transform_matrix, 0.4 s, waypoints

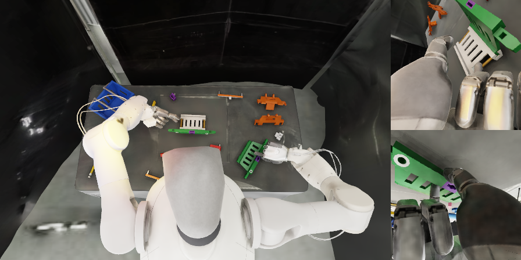R 293 -336 35, 20 29 -94, -55 -76 -35, 18, tips -45 -80 196, -43 -106 196, -25 -77 96, -5 -80 91, 13 -87 82. L 476 92 95, -38 -87 -30, 17 25 -95, 58, tips -53 63 198, -51 132 199, -25 77 98, -4 79 93, 14 85 83. Camera 47 2 1210, 32 -1 -95, -3 -100 0
right matrix: 0.814 -0.545 0.203 0.293 -0.582 -0.761 0.287 -0.336 -0.002 -0.351 -0.936 0.035; gripper: 0.018; thumb: -0.045 -0.080 0.196; index: -0.043 -0.106 0.196; middle: -0.025 -0.077 0.096; ring: -0.005 -0.080 0.091; little: 0.013 -0.087 0.082
left matrix: -0.908 0.175 -0.381 0.476 0.415 0.250 -0.875 0.092 -0.058 -0.952 -0.299 0.095; gripper: 0.058; thumb: -0.053 0.063 0.198; index: -0.051 0.132 0.199; middle: -0.025 0.077 0.098; ring: -0.004 0.079 0.093; little: 0.014 0.085 0.083

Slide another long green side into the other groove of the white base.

right matrix: 0.813 -0.545 0.204 0.294 -0.582 -0.761 0.287 -0.336 -0.001 -0.352 -0.936 0.055; gripper: 0.000
left matrix: -0.908 0.174 -0.381 0.476 0.415 0.249 -0.875 0.092 -0.057 -0.953 -0.299 0.095; gripper: 0.061; index: -0.051 0.131 0.199
